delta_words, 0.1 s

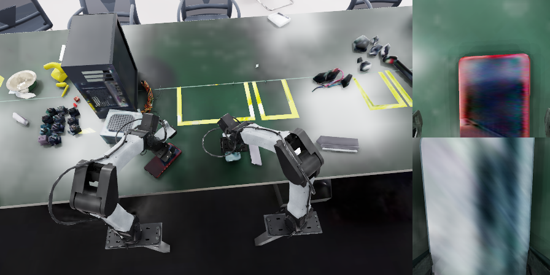R 103 921 478, -4 97 26, 100 2 7, 69. L -202 874 458, 19 93 33, 78 7 -63, 97. Camera 946, -1 86 50, 100 2 0

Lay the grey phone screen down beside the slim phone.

R right 4 down 9 tipnear 1 cw 1 tipright 2 close 41 L left 1 down 3 near 3 tipnear 1 open 1
